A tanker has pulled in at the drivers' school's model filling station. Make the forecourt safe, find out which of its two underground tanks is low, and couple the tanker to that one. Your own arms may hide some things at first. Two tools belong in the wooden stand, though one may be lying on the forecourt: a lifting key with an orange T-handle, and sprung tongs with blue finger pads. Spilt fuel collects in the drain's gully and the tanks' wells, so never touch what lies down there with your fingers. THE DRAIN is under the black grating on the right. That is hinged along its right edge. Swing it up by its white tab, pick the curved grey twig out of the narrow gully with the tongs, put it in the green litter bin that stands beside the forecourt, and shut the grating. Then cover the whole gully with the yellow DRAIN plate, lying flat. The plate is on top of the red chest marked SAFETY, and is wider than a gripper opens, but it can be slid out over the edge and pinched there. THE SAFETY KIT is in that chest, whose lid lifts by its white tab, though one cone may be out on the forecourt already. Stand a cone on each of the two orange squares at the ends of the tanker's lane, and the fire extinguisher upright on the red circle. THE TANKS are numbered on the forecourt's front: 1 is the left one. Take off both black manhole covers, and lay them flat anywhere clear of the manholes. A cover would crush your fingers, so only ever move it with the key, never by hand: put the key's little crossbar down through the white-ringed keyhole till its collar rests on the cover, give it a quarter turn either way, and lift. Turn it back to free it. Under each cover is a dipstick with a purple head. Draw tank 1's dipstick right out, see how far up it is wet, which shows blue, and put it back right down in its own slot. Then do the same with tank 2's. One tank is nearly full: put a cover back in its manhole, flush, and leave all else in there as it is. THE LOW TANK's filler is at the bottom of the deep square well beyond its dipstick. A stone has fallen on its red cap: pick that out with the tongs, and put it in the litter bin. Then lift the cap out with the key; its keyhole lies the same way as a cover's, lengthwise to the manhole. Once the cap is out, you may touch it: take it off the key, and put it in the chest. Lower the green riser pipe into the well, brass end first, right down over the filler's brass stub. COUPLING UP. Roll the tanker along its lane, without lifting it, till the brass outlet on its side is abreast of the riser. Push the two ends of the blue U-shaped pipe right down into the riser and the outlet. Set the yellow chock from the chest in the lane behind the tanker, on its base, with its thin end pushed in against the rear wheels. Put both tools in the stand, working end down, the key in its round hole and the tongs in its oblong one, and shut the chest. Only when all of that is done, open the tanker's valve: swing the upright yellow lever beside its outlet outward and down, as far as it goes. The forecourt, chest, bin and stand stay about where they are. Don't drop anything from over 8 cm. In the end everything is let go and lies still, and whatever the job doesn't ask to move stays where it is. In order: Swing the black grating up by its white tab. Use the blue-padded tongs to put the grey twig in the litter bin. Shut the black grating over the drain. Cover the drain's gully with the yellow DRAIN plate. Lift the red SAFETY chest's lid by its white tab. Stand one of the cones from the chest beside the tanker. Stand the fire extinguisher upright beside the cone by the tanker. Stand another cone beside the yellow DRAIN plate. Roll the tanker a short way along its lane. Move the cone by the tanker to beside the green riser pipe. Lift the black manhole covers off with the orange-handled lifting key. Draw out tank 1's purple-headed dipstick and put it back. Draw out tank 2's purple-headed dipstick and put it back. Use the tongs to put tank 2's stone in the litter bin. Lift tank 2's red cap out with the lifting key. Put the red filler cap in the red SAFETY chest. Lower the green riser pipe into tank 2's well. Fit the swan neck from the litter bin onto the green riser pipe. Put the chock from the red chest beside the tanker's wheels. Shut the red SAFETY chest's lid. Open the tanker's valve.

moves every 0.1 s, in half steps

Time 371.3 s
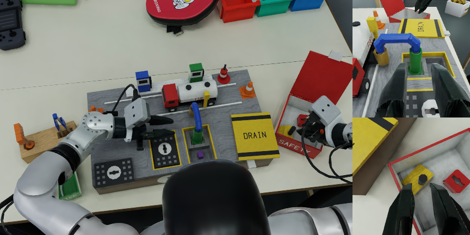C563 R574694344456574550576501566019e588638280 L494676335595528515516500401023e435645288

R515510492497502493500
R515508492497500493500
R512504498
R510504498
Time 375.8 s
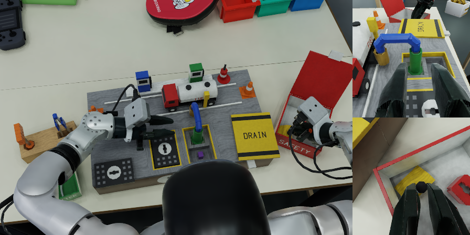C563 R572702348458577549576500565011e586647284 L494676335595528515516500401023e435645288

R500500502500500500494
hold
R500500500
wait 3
R508490501
R514480500
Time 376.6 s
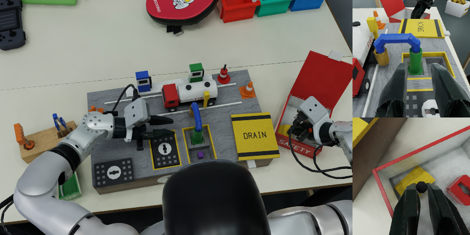C563 R573702348458577549576500565011e586647284 L494676335595528515516500401023e435645288

R512460502
R510444503
R500432500
R494420501
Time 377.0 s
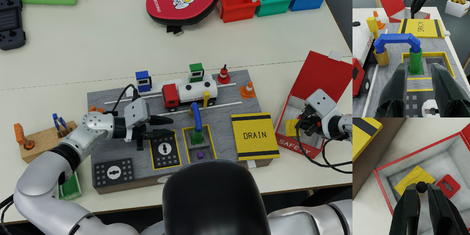C563 R575695349461578549576497565011e587642283 L494676335595528515516500401023e435645288

R493424495499498504490
R494432489499496506490
R478442483501494506490
R466446481501496506490
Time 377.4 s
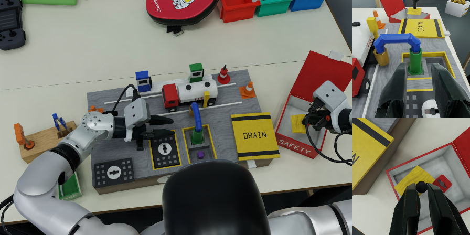C563 R575683346460578547574498567011e587633281 L494676335595528515516500401023e435645288

R438452493501494506490
R420454508503494508490
R436472507501498508490
R442484508497498504490
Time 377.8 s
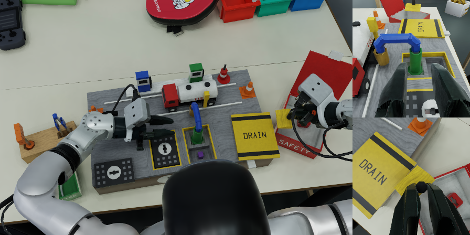C563 R563677347455576547572499570011e586630282 L494676335595528515516500401023e435645288

R439486513
R434490521498496500490
R451502517495498493490
R457512516493496493490
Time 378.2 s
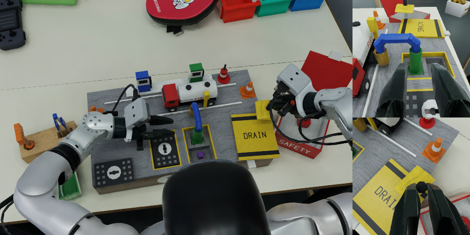C563 R550674351451574546569501572011e585638289 L494676335595528515516500401023e435645288

R461512516495496493490
R465512519497496495490
R467512519
R470508522498498498490
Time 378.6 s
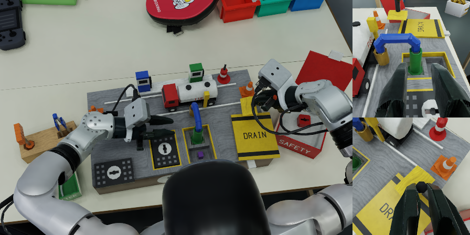C563 R542675354450575543566501575011e581642296 L494676335595528515516500401023e435645288

R475506521499496496490
R477506521499496496490
R477508521499496496490
R477508519500494498490
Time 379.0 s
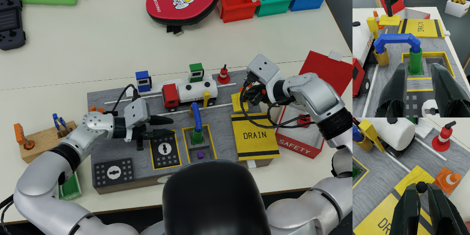C563 R537676358450576541564500577011e577644301 L494676335595528515516500401023e435645288

R477508519
R479506521502494498490
R476506523502494500490
R480506525500494498490
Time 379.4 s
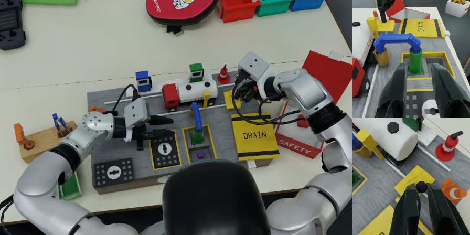C563 R533678362448576540561501579011e574645305 L494676335595528515516500401023e435645288

R480508525502494498490
R489504519
R492506515502496498490
R489502517
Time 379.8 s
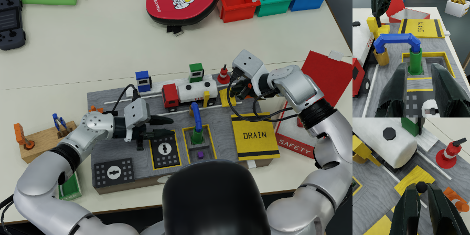C563 R530680365448576538560500580011e571646308 L494676335595528515516500401023e435645288

R487502518502494500490
R492500513
R494500511
R494500511
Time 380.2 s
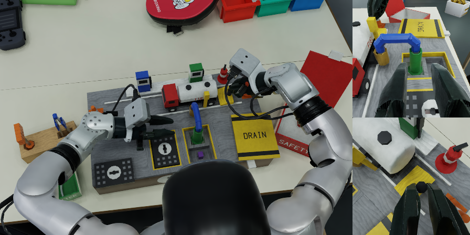C563 R529682367447576537558501581011e569646309 L494676335595528515516500401023e435645288

R492502513502496498490
R492502515502494498490
R492500511
R497496506
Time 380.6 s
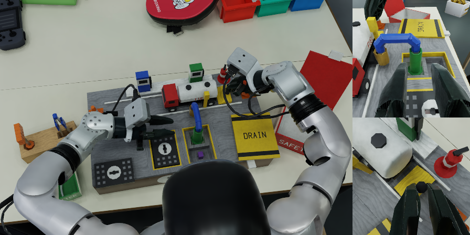C563 R529683368447576537557501582011e567646310 L494676335595528515516500401023e435645288

R498494502
R496492501
R496492501
R498492502
R498494502
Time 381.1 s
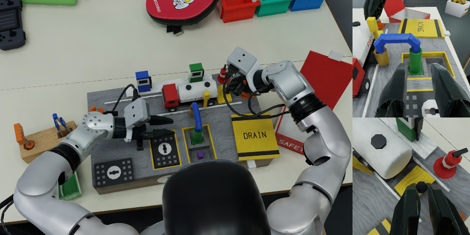C563 R528683369447576537557500582011e567646311 L494676335595528515516500401023e435645288

R498494502
hold
hold
hold
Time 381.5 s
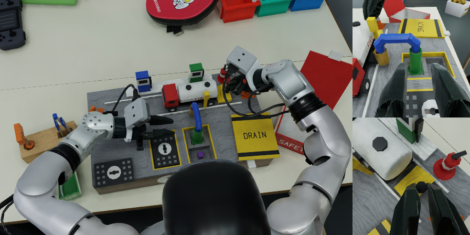C563 R528682369447576537556499583011e567646311 L494676335595528515516500401023e435645288

hold
R498504500
R498508498500498500490
R494510497
R490512497
R486512496
R484508496
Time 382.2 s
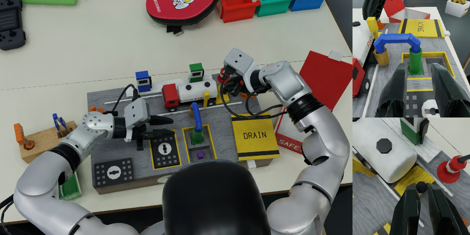C563 R526683368446576536555499584011e566647311 L494676335595528515516500401023e435645288

R489508494
R487506494
R484504496
R487504494
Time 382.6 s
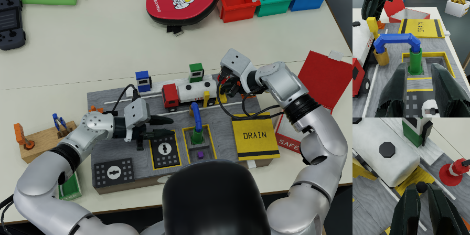C563 R525684368447576537555498583011e566647311 L494676335595528515516500401023e435645288

R491504495
R493504495
R493504495
R493504495
R493504495
R493504495
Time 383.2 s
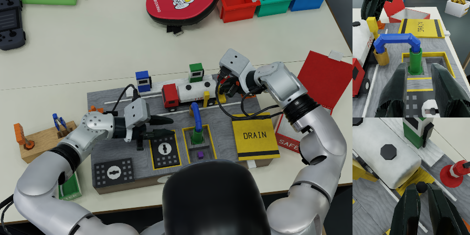C563 R524684368447576537555498583011e566647311 L494676335595528515516500401023e435645288

R495504493
R497504495
R497504495
R498504498
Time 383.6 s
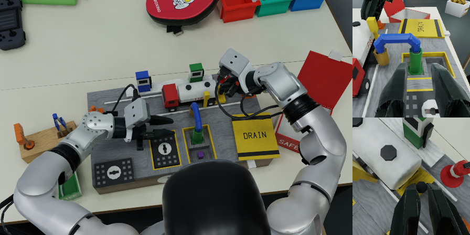C563 R524684368447576537556498583011e565647311 L494676335595528515516500401023e435645288

R498504498
R498502498
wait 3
R498504498
R497504495
R497504495
R499504496
R500504498498500500514
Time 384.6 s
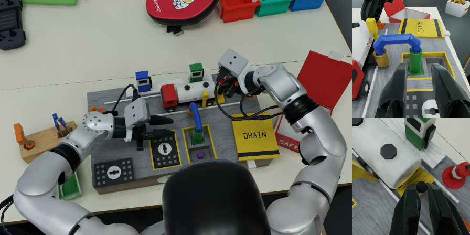C563 R524684368446576537555499583012e566648311 L494676335595528515516500401023e435645288

R502504498498500500506
R502502498
R505490509
R505490509
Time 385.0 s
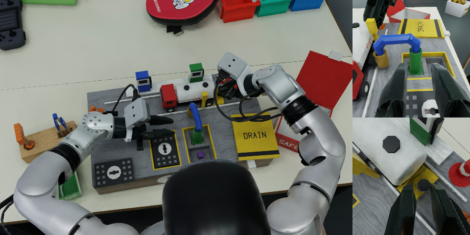C563 R523686367446577535555501584017e565648311 L494676335595528515516500401023e435645288

R503490507
R501490506
R508482501
R513476494
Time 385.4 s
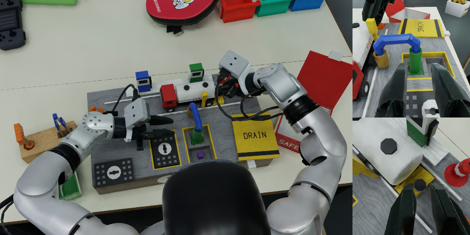C563 R524685367446576536555500583017e566648311 L494676335595528515516500401023e435645288

R521466483
R524458477
R550450477504510503500
R568446480506520503500
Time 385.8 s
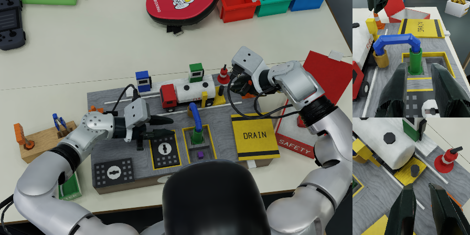C563 R532676364448576540559498581017e572644307 L494676335595528515516500401023e435645288

R579450487507528505500
R574462493507528505500
R553476498505520505500
R553478500505522505529
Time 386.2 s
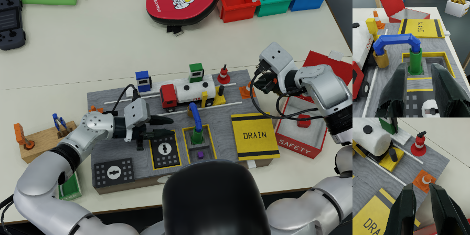C563 R545670363454573551570495571023e579641300 L494676335595528515516500401023e435645288

R564478503507526505529
R576478505510532503517
R572478509509532505500
R563478509511532506500
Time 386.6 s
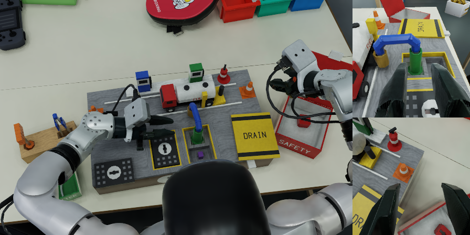C563 R557666364463569562582493557045e582639295 L494676335595528515516500401023e435645288

R563480509511532506500
R559484509511534506500
R557482510511534506500e508512485
R553486510511534506500e506516489
